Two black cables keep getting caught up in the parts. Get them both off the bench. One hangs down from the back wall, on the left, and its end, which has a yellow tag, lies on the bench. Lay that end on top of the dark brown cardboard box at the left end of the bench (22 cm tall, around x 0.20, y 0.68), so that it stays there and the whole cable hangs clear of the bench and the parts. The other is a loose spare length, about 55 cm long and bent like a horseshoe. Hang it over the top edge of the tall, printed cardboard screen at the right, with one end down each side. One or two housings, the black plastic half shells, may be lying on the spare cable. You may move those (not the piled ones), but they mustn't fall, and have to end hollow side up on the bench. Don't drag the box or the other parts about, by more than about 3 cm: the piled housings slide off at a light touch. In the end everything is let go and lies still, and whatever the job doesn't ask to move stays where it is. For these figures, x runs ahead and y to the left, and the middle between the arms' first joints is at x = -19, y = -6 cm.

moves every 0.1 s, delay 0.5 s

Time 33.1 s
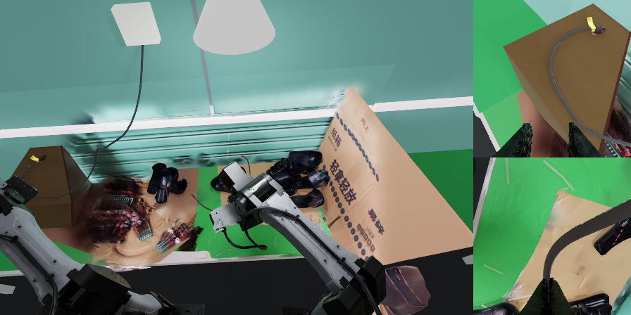C553 R497669319482596519460475588004 L343631322435560547557497582028

R505489498
R502494500
hold
hold
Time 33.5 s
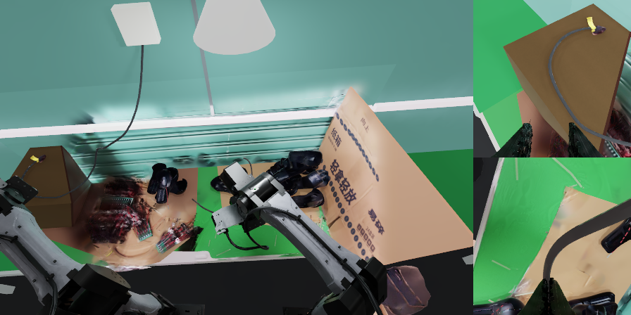C553 R499669318483597517459477588004 L343631322435560547557497582028

R500501502
R500501502
hold
hold
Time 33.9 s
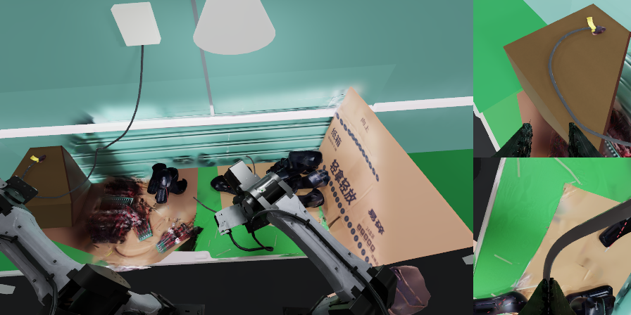C553 R501665317482597519460475588004 L343631322435560547557497582028

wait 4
R505484506501510509497
R511467510502520518497
R517444515503534533497
R517426515505542544497
R513420515506547551497
R508420518506548555497
R504423521505548557497
R505424525505549558497
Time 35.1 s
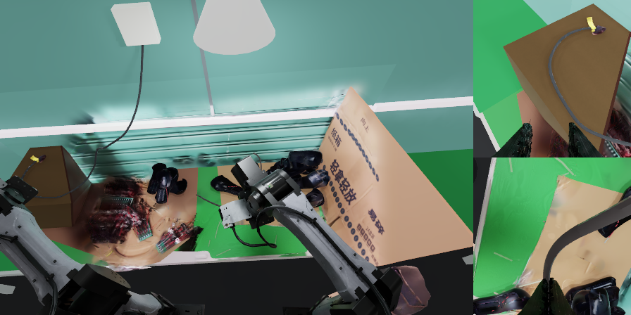C553 R505662320479595522472472592004 L343631322435560547557497582028

R508423526505548559497
R513421528505548560497
R519417529506544560497
R525413529508541559497
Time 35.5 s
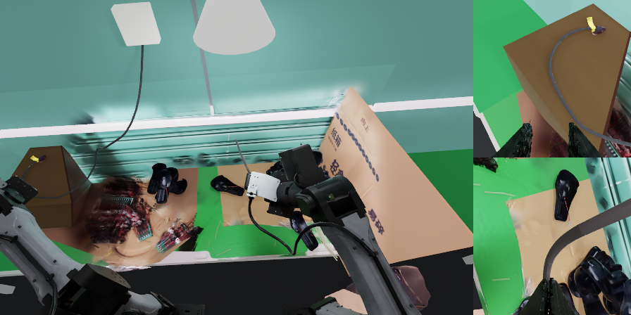C553 R515639325457577547532465588004 L343631322435560547557497582028

R531404526512535559497
R534399522516530559497
R535399517519523560497
R534400514521516560497
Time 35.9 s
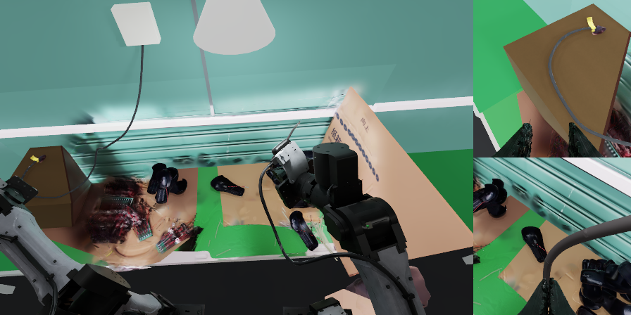C553 R520618330453551572581493558004 L343631322435560547557497582028

R534400511524511561497
R533398508527508561497
R535402505527504558497
R542405503527504555497
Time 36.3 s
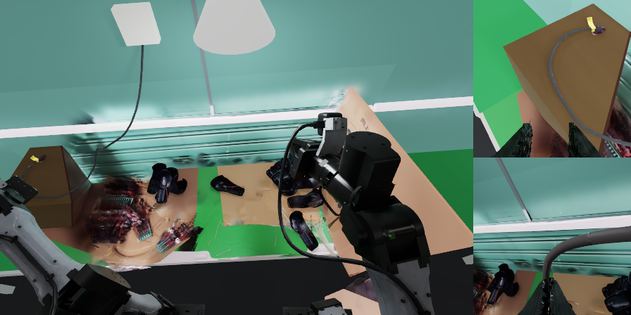C553 R530595336463524590589537527004 L343631322435560547557497582028

R555419500524504545497
R561434496521503536497
R565455495515502524497
R558469495512497515497
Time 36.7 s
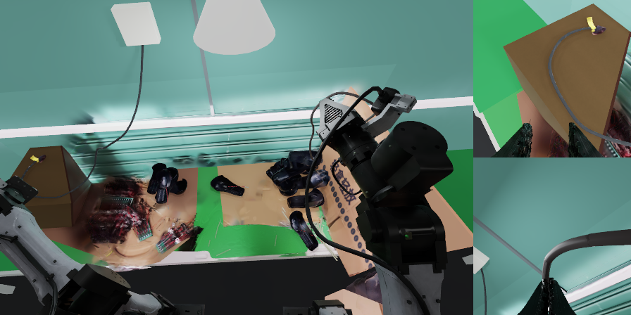C553 R542571340477491597561576522004 L343631322435560547557497582028

R552482497507494507497
R548490499504493503497
R532512501494494502497
R518532502486495501497
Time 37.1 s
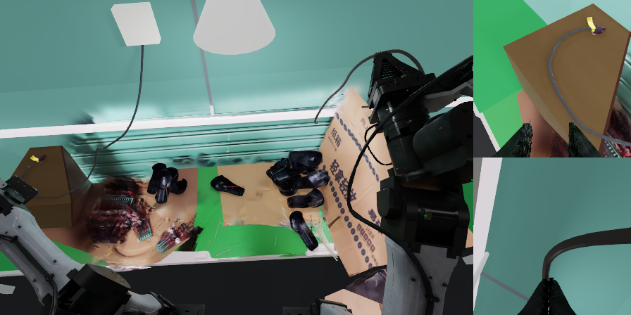C553 R563551342498468595528591531004 L343631322435560547557497582028

R501552503477497501497
R496568504469501502497
R493579504465504502497
R494583503463506501497
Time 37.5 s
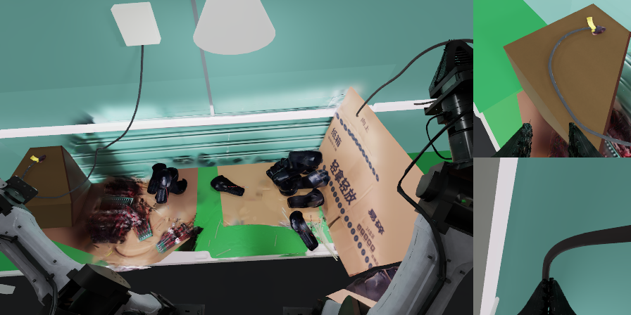C553 R587548340509466594521592532004 L343631322435560547557497582028

R495580501463510499497
R497576499464513497497
R500569497466515495497
R504567496467516494497
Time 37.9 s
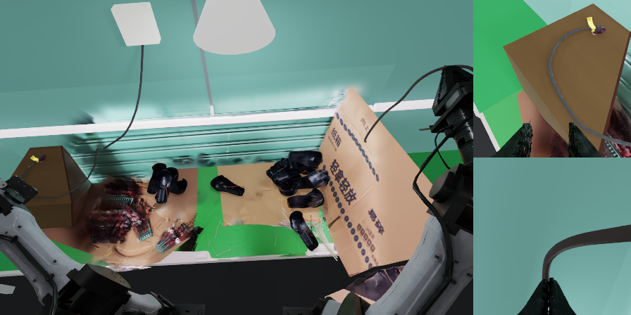C553 R591563341510487599518598511004 L343631322435560547557497582028

R508562497469517494497
R510559499470516494497
R511541500479513495497
R511524500487509495497
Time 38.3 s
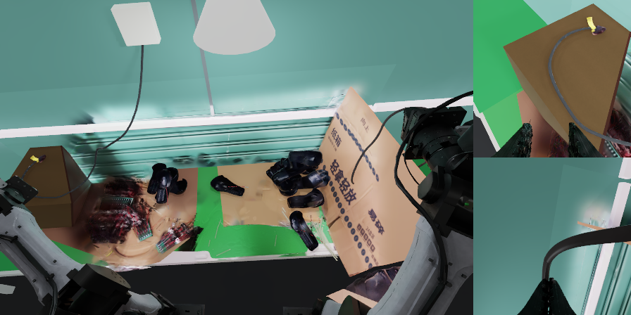C553 R587586342515524596515595474004 L343631322435560547557497582028

R509508499495506496497
R506501501498504496497
R503499503500502497497
R502498504500501497497
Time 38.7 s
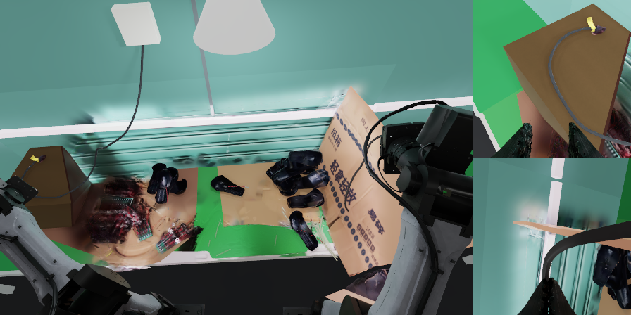C553 R586604341527551582514582445004 L343631322435560547557497582028

R501498504
R501499504
R501499504
R501499504
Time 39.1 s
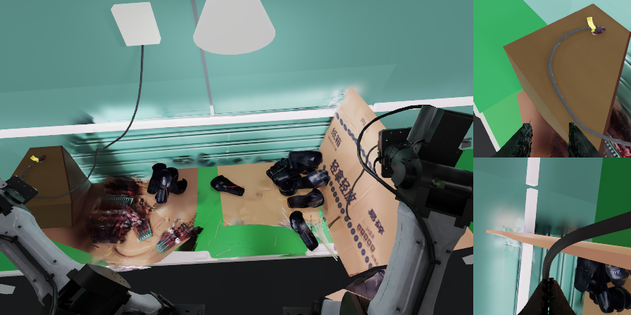C553 R588608339532556576512577438004 L343631322435560547557497582028

R501499504
R501498503
R500497502
R500497502
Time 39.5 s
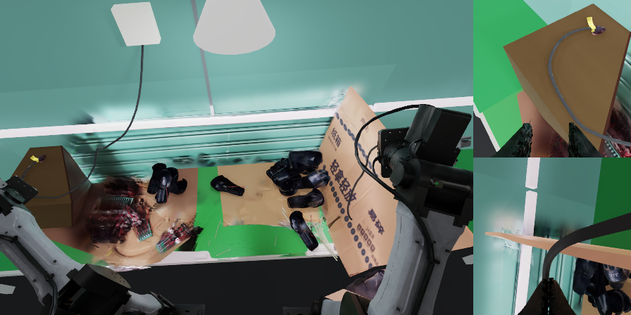C553 R588608339534556575513577437004 L343631322435560547557497582028

R500497502
R500498501
hold
hold
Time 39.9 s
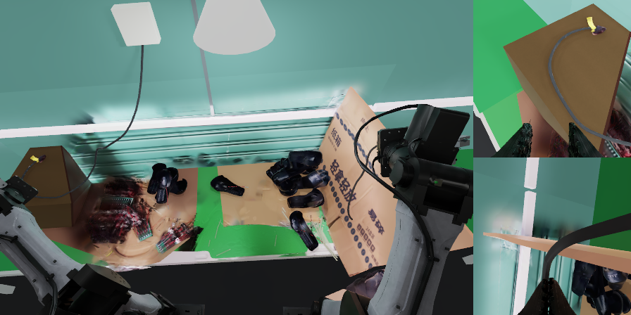C553 R588608340534557575513576437004 L343631322435560547557497582028

hold
hold
R499500500500500500537
R499500500500500500537
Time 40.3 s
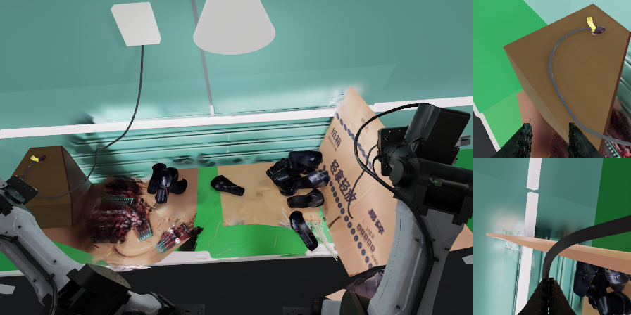C553 R589608340534556576513577437004 L343631322435560547557497582028

R495497490500500500524
R490494479
R483492469
R477491458
R470497453
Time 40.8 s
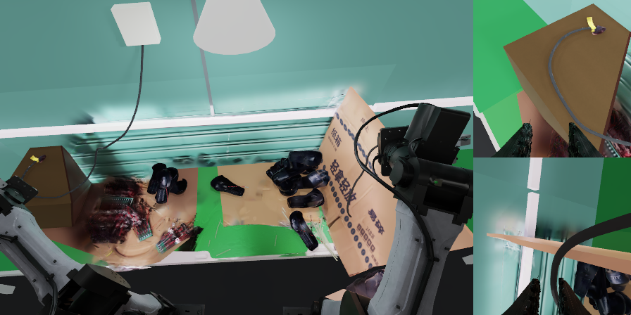C553 R589608340534555576513577438027 L343631322435560547557497582028

R470505456497503502500
R473516463495504503500
R484521471493506503500
R490523476492507503500
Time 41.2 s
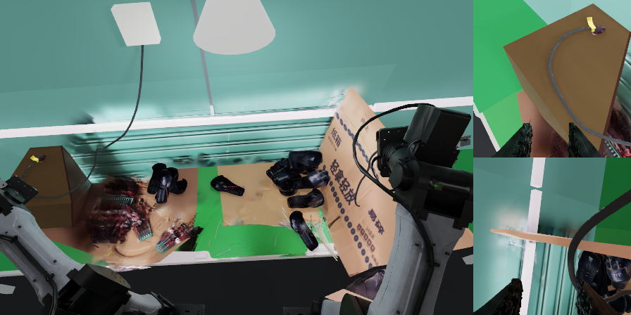C553 R586606338533554577515578439040 L343631322435560547557497582028

R493520478493507503500
R494518478494506503500
R496516478495506502500
R497515479495506502500
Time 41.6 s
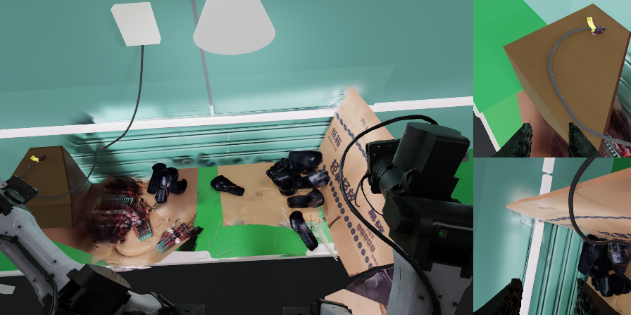C553 R575601328531550581519580444040 L343631322435560547557497582028

R498515481494506502500
R499516482494506501500
R499516482494506501500
R500515482495505501500
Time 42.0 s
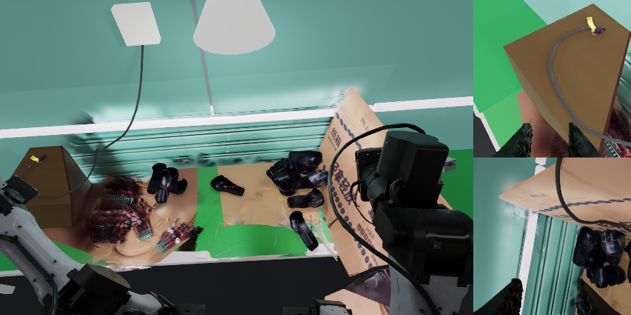C553 R570603325531551580518580442040 L343631322435560547557497582028

R503514483495505501500
R505514485494505501500
R505514487494505501500
R504514488494504501500
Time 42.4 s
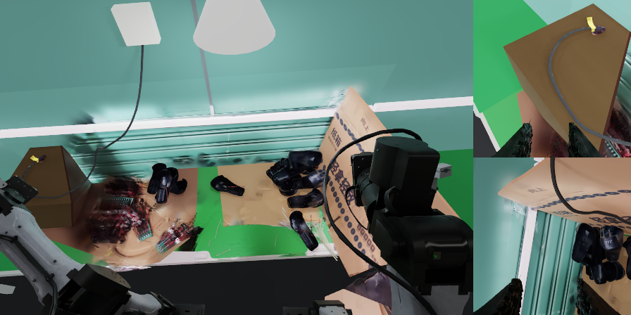C553 R567604323531551580517580442040 L343631322435560547557497582028

R504514489494504501500
R503512490495503501500
R502508492497502500500
R501504495
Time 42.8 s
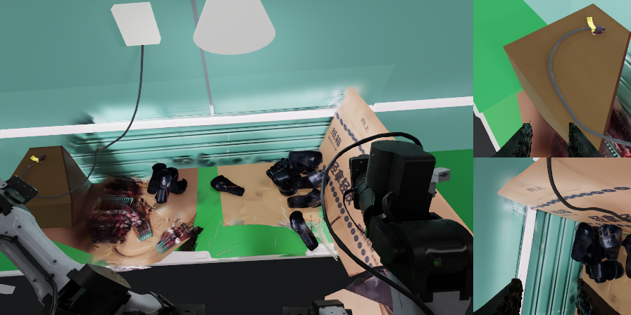C553 R567604321532551580517580442040 L343631322435560547557497582028

R501502498
hold
hold
hold
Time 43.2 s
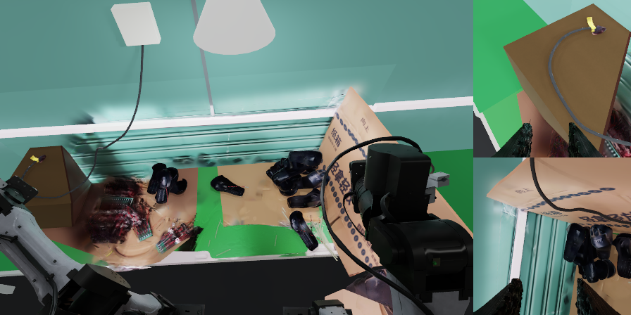C553 R568607319534554577514578439040 L343631322435560547557497582028

hold
hold
R500499501
R500498501
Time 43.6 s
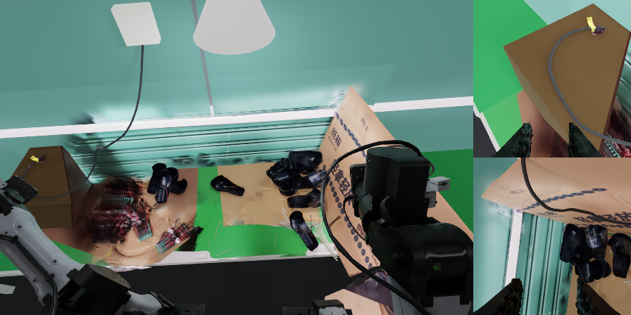C553 R568608318535555576514577438040 L343631322435560547557497582028

R500498501
R500498501
R499498501
R499498501
R500498501
R500498501
R500498501
R500498501
R500498501
R500498501
R500498501
R500498501
hold
R500498501
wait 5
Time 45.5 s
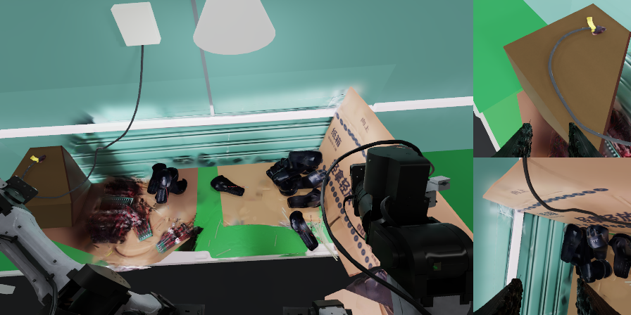C553 R568607318535555576514577438040 L343631322435560547557497582028

done
